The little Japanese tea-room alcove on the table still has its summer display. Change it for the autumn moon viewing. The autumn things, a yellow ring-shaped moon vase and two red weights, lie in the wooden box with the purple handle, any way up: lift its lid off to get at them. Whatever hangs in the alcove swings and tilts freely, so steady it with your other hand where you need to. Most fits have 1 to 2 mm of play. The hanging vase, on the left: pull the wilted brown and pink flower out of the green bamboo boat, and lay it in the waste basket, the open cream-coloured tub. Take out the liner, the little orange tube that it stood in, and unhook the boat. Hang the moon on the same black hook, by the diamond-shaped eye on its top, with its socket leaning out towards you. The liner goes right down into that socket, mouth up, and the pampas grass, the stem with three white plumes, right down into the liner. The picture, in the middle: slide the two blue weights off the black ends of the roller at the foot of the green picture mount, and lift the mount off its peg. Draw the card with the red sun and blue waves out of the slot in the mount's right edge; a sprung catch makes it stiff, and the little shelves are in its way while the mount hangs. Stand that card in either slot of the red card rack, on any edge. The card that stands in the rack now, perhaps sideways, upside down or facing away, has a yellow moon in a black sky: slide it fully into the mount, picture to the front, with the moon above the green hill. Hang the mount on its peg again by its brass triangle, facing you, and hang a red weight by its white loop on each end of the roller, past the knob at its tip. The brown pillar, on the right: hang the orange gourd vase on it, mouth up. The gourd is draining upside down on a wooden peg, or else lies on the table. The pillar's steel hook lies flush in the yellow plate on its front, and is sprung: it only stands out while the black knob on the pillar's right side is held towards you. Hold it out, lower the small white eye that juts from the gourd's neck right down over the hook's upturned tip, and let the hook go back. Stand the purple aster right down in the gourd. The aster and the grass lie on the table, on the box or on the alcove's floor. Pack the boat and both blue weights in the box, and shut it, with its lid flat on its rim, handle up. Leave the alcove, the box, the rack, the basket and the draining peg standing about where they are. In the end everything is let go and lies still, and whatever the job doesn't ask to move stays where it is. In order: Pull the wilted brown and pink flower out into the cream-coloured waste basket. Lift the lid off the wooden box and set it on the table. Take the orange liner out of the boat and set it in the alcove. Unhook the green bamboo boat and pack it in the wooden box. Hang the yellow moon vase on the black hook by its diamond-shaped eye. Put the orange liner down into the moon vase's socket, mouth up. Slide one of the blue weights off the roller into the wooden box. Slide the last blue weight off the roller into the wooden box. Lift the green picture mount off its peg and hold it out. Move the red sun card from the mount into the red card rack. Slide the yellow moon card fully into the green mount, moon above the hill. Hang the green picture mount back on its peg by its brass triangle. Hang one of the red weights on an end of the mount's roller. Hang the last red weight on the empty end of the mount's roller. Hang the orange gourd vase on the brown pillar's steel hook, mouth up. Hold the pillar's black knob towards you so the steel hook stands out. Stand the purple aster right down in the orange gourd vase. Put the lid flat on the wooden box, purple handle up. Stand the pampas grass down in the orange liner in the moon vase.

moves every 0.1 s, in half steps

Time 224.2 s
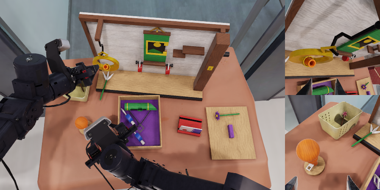C569 R467675290448553567578498562056 L466645328557555560577439482025

R458512500498492498500 L489480485485508489500
R466508502498494498500 L495488490490506494500
R474508505 L500496492494504496500
R480508507500496498500 L504498494496504496500
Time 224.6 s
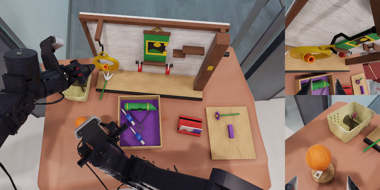C569 R460678291446554565576498565056 L464643327561557555574435484025

R484506505 L504498496
R486504505 L502498496
R488504507500496500500
R488504507
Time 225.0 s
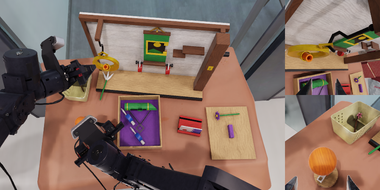C569 R457680291445554563575498567056 L464642327562556554573434484025

R486504507
R490498505
R496498502
hold
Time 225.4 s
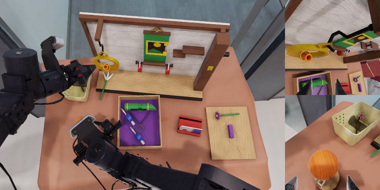C569 R456680292444554563574498567056 L465642327563556554573434484025

R498496502
hold
hold
hold
hold
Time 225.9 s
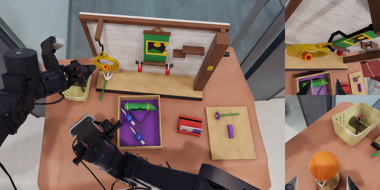C569 R456680292444554563574498567056 L465642327563556554573434484025

R492506510
R483512517
R483516519
R485514517
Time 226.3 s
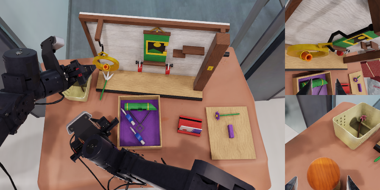C569 R453682295444554563574498567056 L465642327563556554573434484025

R487510515
R491510514
R494508510
R494506508500502500500
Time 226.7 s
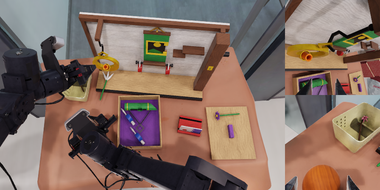C569 R451683297444554563574498567056 L465642327563556554573434484025

R496504504
R498502504
R500502502500502500460
R502500502500502500460
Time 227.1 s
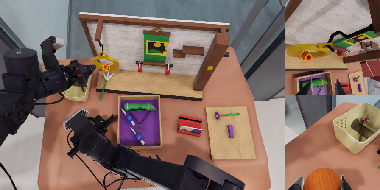C569 R450684298444554563574498567043 L465642327563556554573434484025

R502500502500502500460
R502500502500502500460
R502500502500502500460
R502500502500502500460
R502492502
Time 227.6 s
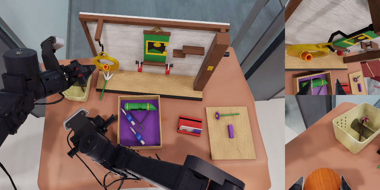C569 R450684298445554563574498567042 L465642327563556554573434484025

R502484500
R502462500
R502440500
R498424500
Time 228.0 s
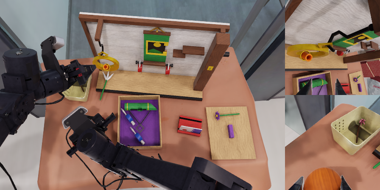C569 R451678298446555563575497566042 L465642327563556554573434484025

R496424500
R498454498
R500478498
R500490498
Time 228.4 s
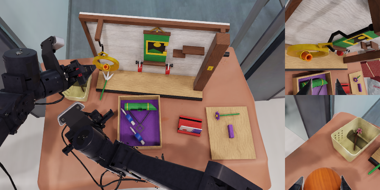C569 R451672298446555564575497566042 L465642327563556554573434484025

R498490498
R498488500
R498488500
R498488498
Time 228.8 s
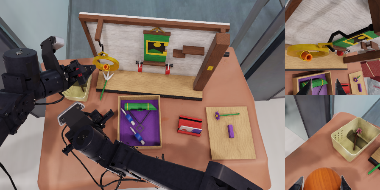C569 R451671298446555564575497566042 L465642327563556554573434484025

R498492498
R498496500
hold
hold
R504488502514494497490
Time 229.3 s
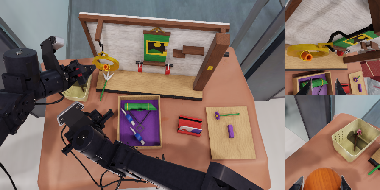C569 R451670298445554564575497567042 L465642327563556554573434484025

R510476504530490494490
R516468509540488492490
R517466511544486494490
R519468511544486494490
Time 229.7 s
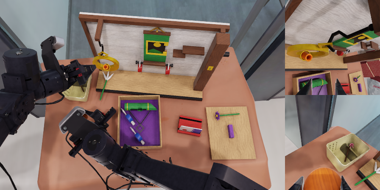C569 R454667298441541570568479570042 L465642327563556554573434484025

R519468513544486492490
R517466511544486492490
R518468509544484492490
R518470509544484492490
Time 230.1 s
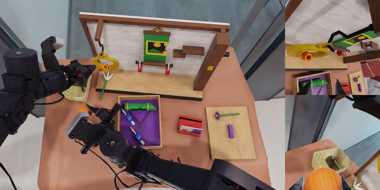C569 R458663301437525574561457567042 L465642327563556554573434484025

R518470509544484492490
R518468507544484492490
R520472507544484492490
R520474507544484492490
